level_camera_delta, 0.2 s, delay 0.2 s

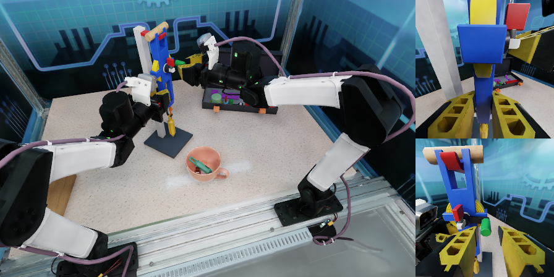R -67 370 610, -91 -1 42, 42 0 91, 35. L -137 433 568, 42 0 91, 91 1 -42, 22. Camera 694, 0 75 66, 100 0 0

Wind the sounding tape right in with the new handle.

R495497499500501501499 L500500500500500500478
